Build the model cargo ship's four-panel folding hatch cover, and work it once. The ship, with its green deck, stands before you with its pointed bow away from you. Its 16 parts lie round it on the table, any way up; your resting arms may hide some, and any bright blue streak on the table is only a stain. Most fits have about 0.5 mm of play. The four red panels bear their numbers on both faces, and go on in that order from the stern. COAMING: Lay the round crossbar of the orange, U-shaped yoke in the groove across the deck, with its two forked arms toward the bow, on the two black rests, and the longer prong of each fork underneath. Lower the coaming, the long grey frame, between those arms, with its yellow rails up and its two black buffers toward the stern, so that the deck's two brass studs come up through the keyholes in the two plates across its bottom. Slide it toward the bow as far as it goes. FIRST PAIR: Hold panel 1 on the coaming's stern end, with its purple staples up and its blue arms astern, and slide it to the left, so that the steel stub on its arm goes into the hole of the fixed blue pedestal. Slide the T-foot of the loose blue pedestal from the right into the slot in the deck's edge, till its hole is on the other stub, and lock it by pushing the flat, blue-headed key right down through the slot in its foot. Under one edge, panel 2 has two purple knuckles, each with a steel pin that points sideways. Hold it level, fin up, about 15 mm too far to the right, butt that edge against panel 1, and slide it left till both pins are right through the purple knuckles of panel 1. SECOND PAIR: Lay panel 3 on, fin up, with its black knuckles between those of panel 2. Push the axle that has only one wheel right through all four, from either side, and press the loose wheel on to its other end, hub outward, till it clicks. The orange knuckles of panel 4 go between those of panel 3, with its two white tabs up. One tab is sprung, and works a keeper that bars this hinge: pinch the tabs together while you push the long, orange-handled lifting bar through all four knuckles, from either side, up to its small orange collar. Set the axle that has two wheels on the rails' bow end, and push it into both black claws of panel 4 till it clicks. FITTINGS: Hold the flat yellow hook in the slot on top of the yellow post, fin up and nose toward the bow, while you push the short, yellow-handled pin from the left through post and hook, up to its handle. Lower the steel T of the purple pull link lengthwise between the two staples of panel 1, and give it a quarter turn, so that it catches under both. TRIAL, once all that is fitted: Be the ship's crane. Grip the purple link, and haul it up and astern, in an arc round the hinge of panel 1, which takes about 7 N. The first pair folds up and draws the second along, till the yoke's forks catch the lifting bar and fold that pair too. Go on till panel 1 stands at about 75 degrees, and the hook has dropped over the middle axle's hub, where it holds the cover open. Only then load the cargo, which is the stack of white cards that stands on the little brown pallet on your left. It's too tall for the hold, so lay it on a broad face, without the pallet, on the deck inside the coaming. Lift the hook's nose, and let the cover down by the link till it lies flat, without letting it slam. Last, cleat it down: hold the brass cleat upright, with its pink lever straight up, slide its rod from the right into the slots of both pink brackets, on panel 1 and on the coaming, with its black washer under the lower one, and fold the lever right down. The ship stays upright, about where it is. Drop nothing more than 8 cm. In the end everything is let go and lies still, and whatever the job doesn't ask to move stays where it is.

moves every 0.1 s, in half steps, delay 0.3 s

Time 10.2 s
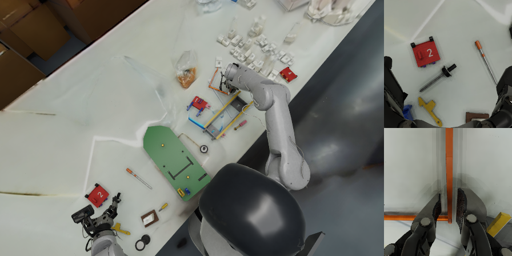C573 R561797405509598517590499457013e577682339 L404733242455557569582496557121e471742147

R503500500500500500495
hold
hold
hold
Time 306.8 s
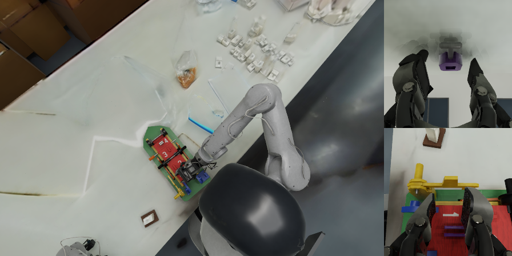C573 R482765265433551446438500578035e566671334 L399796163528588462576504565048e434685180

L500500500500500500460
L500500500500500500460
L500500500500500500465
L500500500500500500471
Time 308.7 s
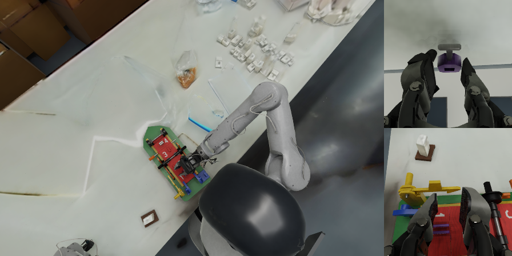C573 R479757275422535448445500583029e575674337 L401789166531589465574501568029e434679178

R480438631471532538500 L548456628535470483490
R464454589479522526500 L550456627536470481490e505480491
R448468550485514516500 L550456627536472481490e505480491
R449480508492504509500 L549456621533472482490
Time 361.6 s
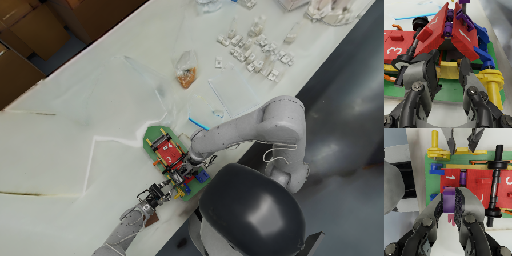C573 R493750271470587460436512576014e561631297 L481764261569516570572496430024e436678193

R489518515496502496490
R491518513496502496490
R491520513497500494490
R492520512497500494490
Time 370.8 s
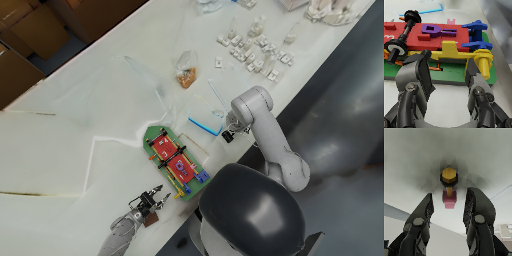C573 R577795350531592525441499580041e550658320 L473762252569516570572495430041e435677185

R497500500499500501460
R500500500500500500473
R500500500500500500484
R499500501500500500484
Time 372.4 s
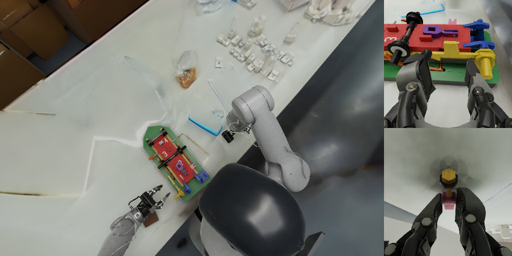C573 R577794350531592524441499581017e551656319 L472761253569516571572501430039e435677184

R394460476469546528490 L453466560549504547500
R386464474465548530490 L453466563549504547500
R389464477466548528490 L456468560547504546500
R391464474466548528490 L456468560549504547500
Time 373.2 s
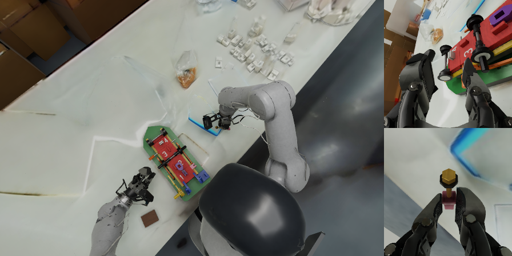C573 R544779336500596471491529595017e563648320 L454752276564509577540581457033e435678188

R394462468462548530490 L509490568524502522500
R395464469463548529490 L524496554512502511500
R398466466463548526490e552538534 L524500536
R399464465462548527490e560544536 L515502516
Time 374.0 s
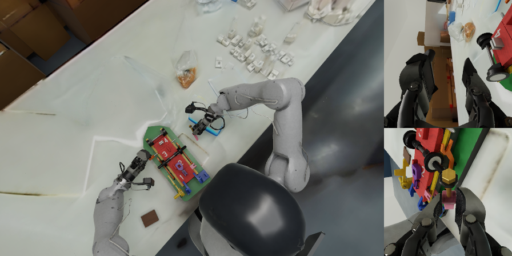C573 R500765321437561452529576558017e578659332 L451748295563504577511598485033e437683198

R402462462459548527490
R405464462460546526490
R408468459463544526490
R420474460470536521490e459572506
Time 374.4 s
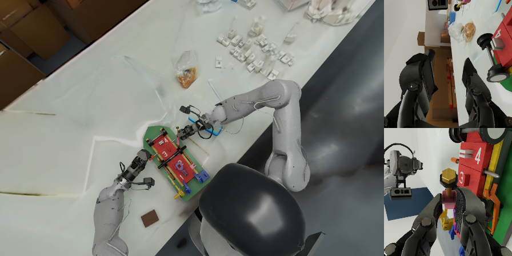C573 R478757314412535467527593524017e580669336 L451748295563504577512598486033e436684197

R433482461474528517490e466572504 Le497508489
R454484477479520514490 Le495510487
R467490480486512509490
R483494492493506505490
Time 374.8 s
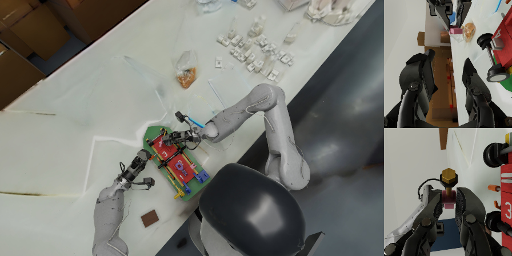C573 R459749309401514491514599496017e572681338 L451748295563504577511598486033e436684197

R493496493e506516503
Re510512504
R499496501
R499498501
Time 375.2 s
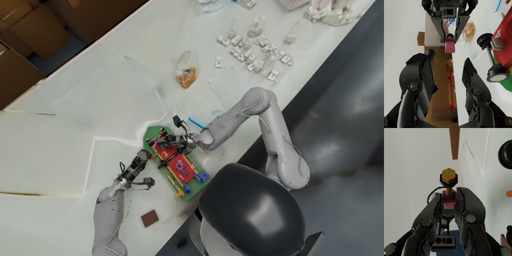C573 R454747306400508498508599487017e568687337 L451748295563504577512598486033e436685195

hold
R499496501
R499496501
R497496500
R497496500
R497496500
R497496500
R497496500
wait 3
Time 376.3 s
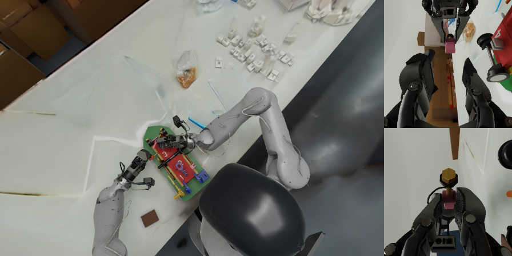C573 R454747306400508498508599486017e569689338 L451748295563504577512598486033e436685195

hold
L503502503
L505502507
L509502511
L506500511
L505500510
L505500510
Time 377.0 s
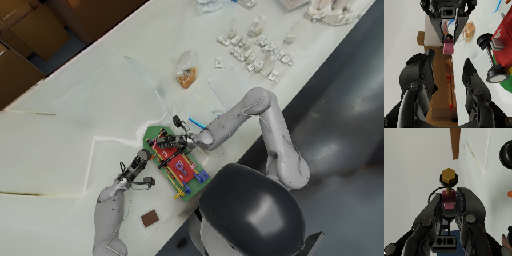C573 R453747306400508498508599486017e569689338 L452748296563504578512598486033e436685196

L506500511
L505500510
L505500510
L508500510e499510499
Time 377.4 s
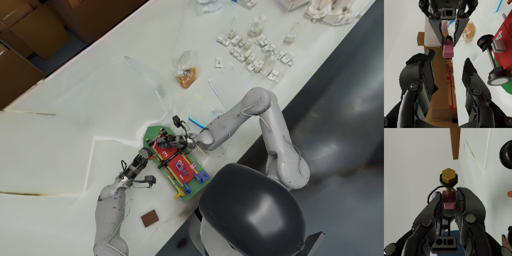C573 R453747306400508498508599486017e569689338 L453748298563504577511598486033e436685197

L509500511e499510499
L508498510
L505500507
L507500507
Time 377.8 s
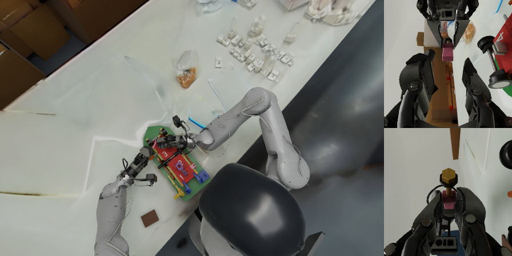C573 R453747306400508498508599486017e569689338 L454749300563504577511598486033e436686198

L508500510
L510500509
L510500509
L507500507
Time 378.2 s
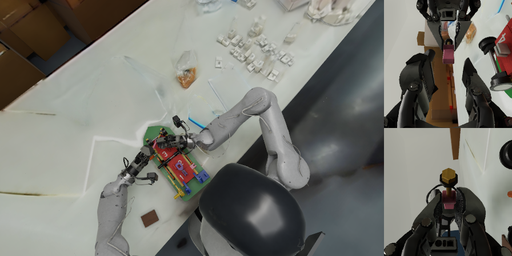C573 R453747306400508498508599486017e569689338 L455749301563504578512598486033e437687198

L509500508
L508500510
L509500511
L509500511
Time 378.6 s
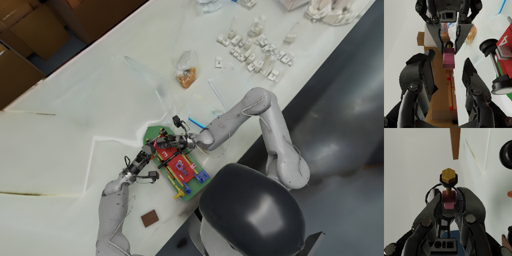C573 R453747306400508498508599486017e569689338 L456749303563504578512598486033e437687200

L506500508e500510500
L503500503e498510496
hold
hold
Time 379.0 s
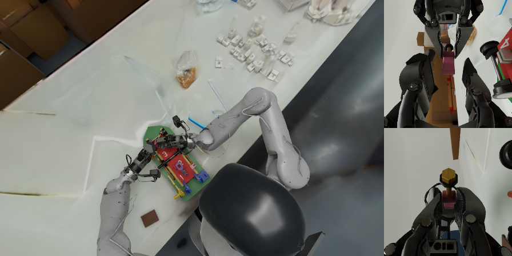C573 R453747306400508498508599486017e569689338 L458749304563504577511598486033e437687201

hold
L500500500501502501467
L500500500501502501467
L501500501500500500480
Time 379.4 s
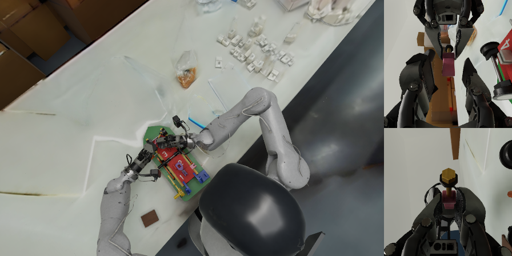C573 R453747306400508498508599486017e569689338 L458749305563504577512598486033e437688200

L501500501500500500485
L501500501500500500486
L503500500500500500485
hold
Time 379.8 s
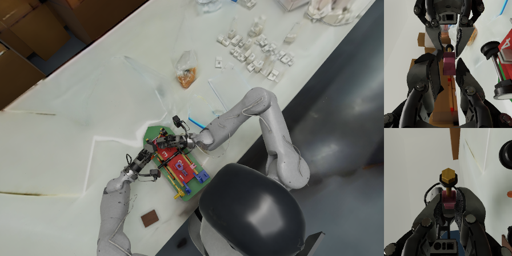C573 R453747306400508498508599486017e569689338 L458749305563504577511598486015e437688200

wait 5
R500500500500500500518
R500500500500500500518
R499500501500500500514
Re520520505
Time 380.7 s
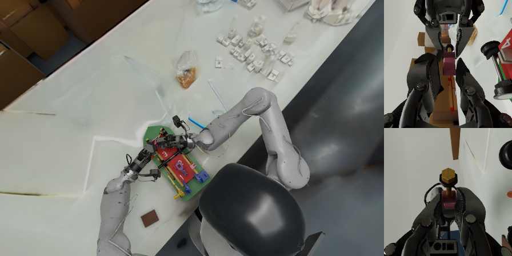C573 R453747306400508498508599486017e569689338 L458749305563504578511598486015e437688200

R516500504e536522508
R536502508
R548502506
R554502506
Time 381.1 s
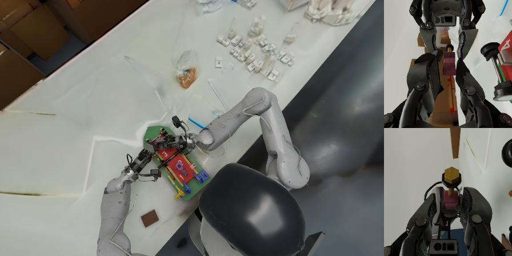C573 R453747306400507497507599487032e571690338 L458749305563504577511598486015e437688200

R547502508e557510506
R536502508e551514503
R520502508
R509504505
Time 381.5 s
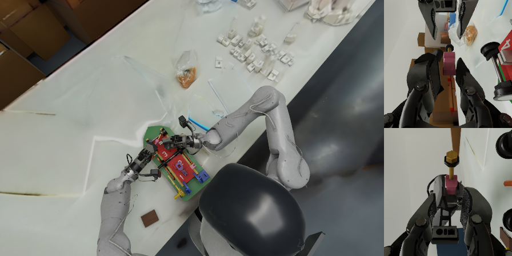C573 R462746305400507497507599487032e579691340 L458749305563504577511598486015e437688200

R503504503
R501504501
R500504503
R500504503
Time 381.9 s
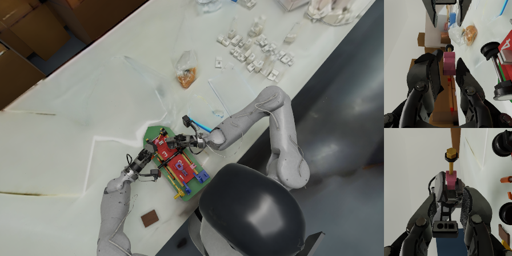C573 R466746306400507498507599486032e585692340 L458749305563504577511598486015e437688200

R500504503
R501504501
R500504503
R500502503
hold
R516510509497496494540
R530518514494492489540
R559532533488486481540 L515502498490500505490
R580538540483478477535 L531506493479500511490
R596544561482478472524 L562504486463500520490
R604548568482476470511 L583506481450498525490
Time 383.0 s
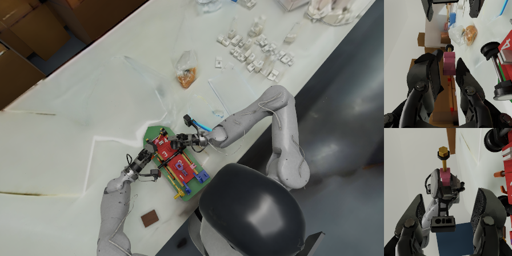C573 R470749306401513491514598484070e591691340 L458749305563505577511598485015e437686200

R602546566482476472500 L602502477445500531490
R595544562482478472500 L606506475441502532490
R577538552485482475500 L602504480441506532490
R563532544489486482500 L596506484442510534490
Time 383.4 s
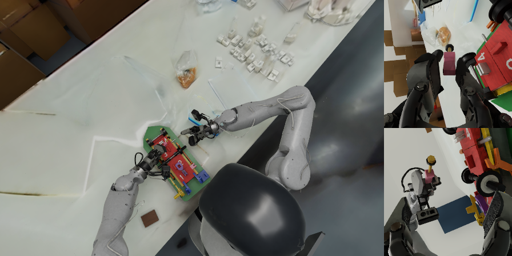C573 R490758313410529466538589476099e608689337 L470752301558537573498590456015e441668201

R544524529492490488500 L582508496445520534490
R531520520495492490500 L572510504448528531490
R515510508497496494500 L560514511450532531490
R507508504 L557518509452538529490e606526600
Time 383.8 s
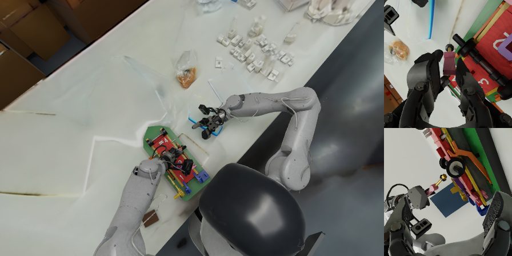C573 R506764321421538451554580474099e612689335 L488755295547577544477558422015e456649213

R503504500 L559524489460544526490
R503504500 L565528467466550523490
R503504500 L555540455477542517490
R503504500 L542550457486532509490e509532522
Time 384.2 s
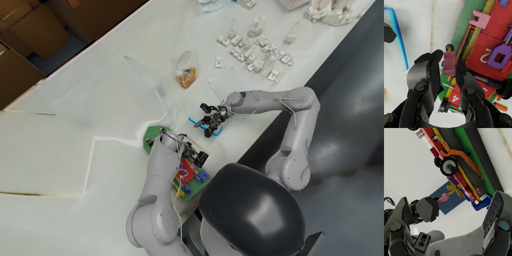C573 R508766323424539448557578474099e612688336 L499757293534594501448519417015e476649231

R503504500 L518546468493516505490e475536510
R503504500 L512538487
L503520497
L501508499
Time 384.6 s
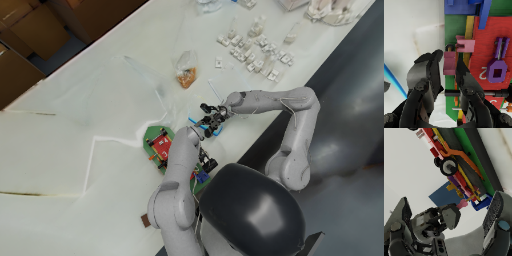C573 R508766323424539448557578474099e612689336 L506765285520596479427500432015e486654239

hold
hold
hold
L497502497
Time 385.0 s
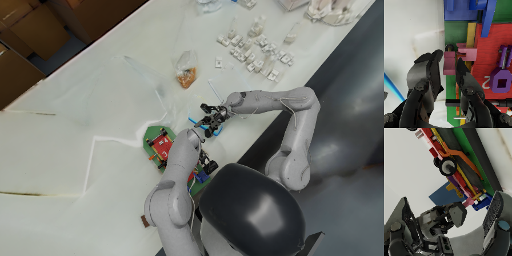C573 R509766323424539448558578474099e612689336 L507768284520596479426501432015e483657240

L496500496500502500490
L494498495
L494498495e474508493
L494498495e469510493
L501500496
L498500493
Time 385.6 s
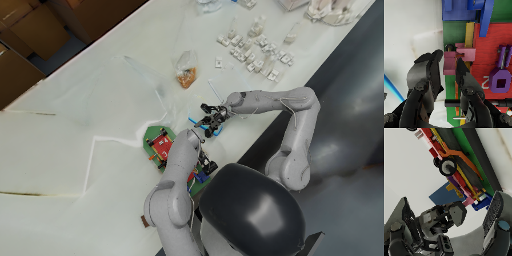C573 R509766323424539448558578474099e612689336 L506768283520596479426500433015e483657240

L495500493
L494500492
L493498493
L490498493e483502492
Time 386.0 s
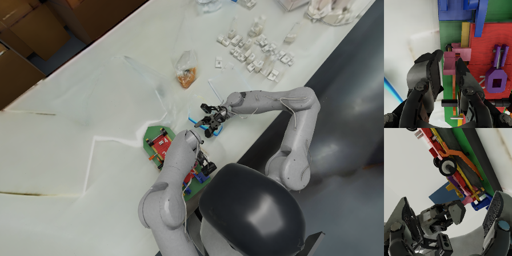C573 R509766323424539448558578474099e612689336 L505768282520596479426501433015e479658238

L490498493e481504494
L497500494
L497500494
L497500494
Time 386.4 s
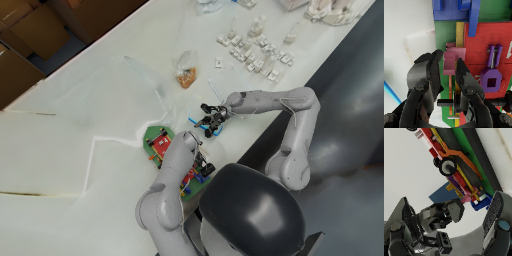C573 R509766323424539448558578474099e612689336 L503768281520596479426500433015e477658237

L496500496
L497498497
hold
hold
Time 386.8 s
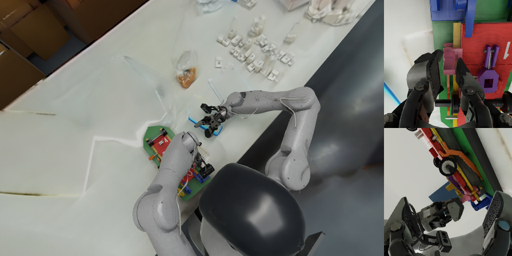C573 R509766323424539448558578474099e612689336 L502768280520596479426501433015e475658237

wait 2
L501500496510500509506
L504500493523500519500
L507498490526502521500
L507498490526502521500
L508500491526500521500e522464488
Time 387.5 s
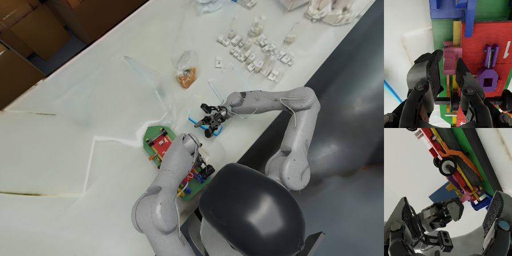C573 R509766323424539448558578474099e612689336 L502769280516597484426501433015e475656235

L508500491526500521500e531464493
L507502490515502514500
L509504487
L511508488
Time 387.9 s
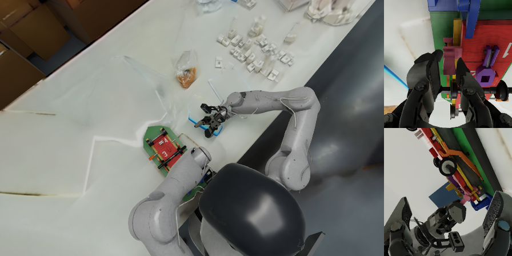C573 R509766323424539448558578474099e612689336 L503769279500600504426503433016e475650232

L514510485
L515514484
L515516481
L515518481
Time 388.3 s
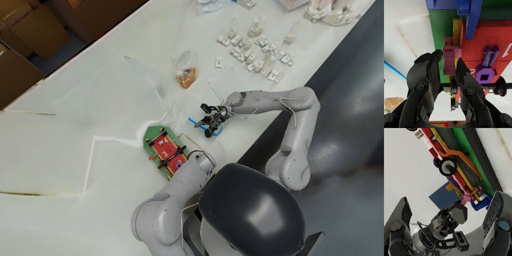C573 R509766323424539448558578474099e612689336 L503770279496599510425503433016e478648232

L512518484
L511516485
L508516488
L505516488
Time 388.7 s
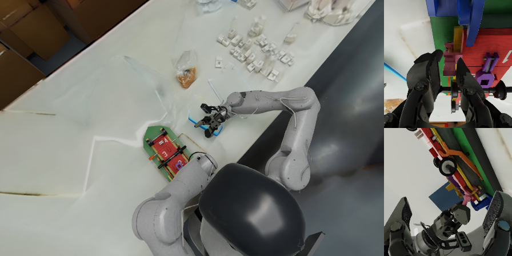C573 R509766323424539448558578474099e612689336 L505771277496599510425503434016e478648232

L504514490
L501510493
L501508496
L501506496
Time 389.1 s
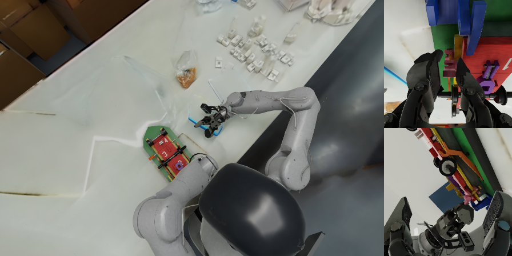C573 R509766323424539448558578474099e612689336 L506773276497600509425504434016e478649233

L501504496
L500504497
L500504497e493508502
L500504497
L500504497
L500504497
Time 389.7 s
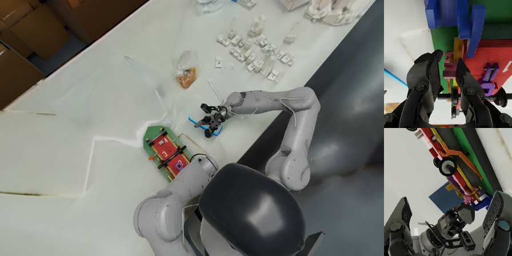C573 R509766323424539448558578474099e612689336 L507774275497600509425503434016e478650233

L500504497
L500502497500500500514
L499502499500500500509
L500500500500500500505
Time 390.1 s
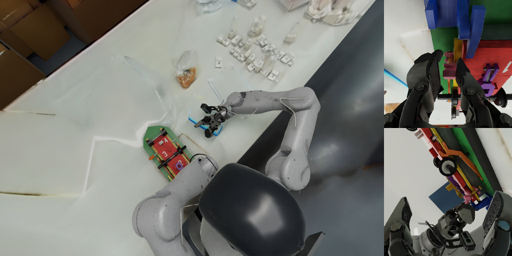C573 R509766323424539448558578474099e612689336 L507774275497600509425503434016e477650233

hold
L503480500
L506460497
L507454498
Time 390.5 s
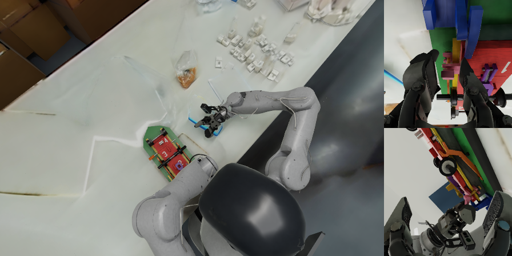C573 R509766323424539448558578474099e612689336 L506774275496600508425503434025e477650233

L507458498
L506476500
L504492501
hold
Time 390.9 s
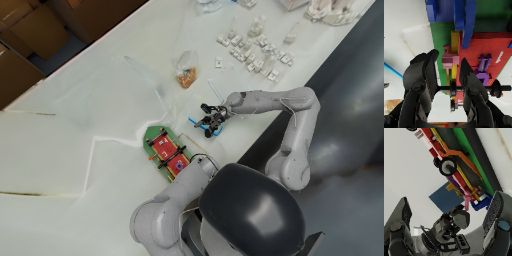C573 R509766323424539448558578474099e612689336 L506767274496600508425503434025e477646230

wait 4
L499502504500500500495
L496504507500500500495
L493506507500500500492
L493506507500500500492
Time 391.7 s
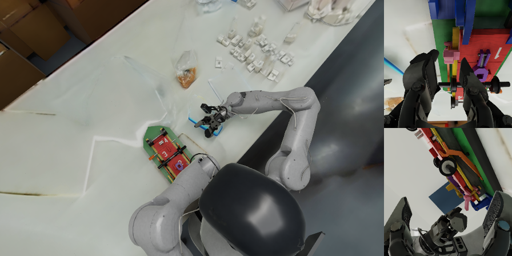C573 R509766323424539448558578474099e612689336 L507765274497600509425503434024e477645229

L492506509500500500492e513496504
L492506509501500501493e516494504
L489504509501500501494
L491504510500500500495
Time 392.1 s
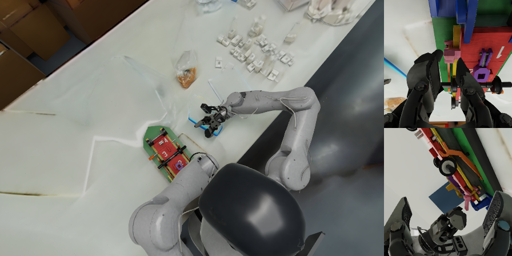C573 R509766323424539448558578474099e612689336 L506766276497600508425504434014e477645229

L492504509500500500495
L494508503
L500512497
L501512496
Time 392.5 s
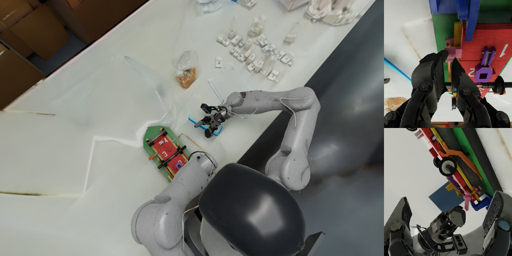C573 R509766323424539448558578474099e612689336 L505767277497600509425504434002e478645230

L503512494
L503512494
L504512493
L504512493
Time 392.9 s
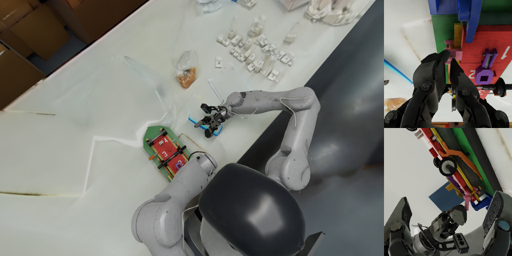C573 R509766323424539448558578474099e612689336 L505769277497600509425504434000e478646231

L503512494
L501514493
L501514493
L500510494
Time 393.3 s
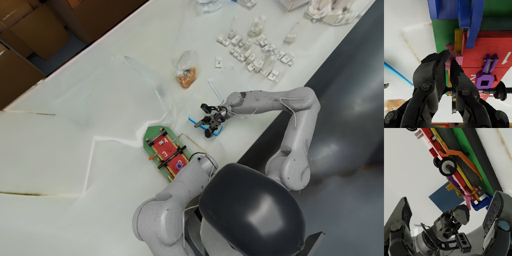C573 R509766323424539448558578474099e612689336 L506771276497600509425504434000e479647232

L500508497e489512503
L500508497e489514503
L501508499
L500508500
